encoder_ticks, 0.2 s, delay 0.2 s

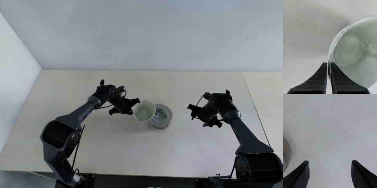R joints 6 85 -61 6 65 35, 277 -261 166, 8 9 -99, -54 -83 -12, 55. L joints -24 101 -75 -25 56 -24, 326 78 156, 6 -40 -92, 21 -89 40, 4. Camera -88 4 936, 56 2 -83, 2 -100 -1
2112,3018,1358,2117,2793,2446,55,1775,3200,1194,1758,2690,1777,4

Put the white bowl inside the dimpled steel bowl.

2107,3012,1363,2118,2800,2440,55,1691,3240,1128,1786,2659,1682,0
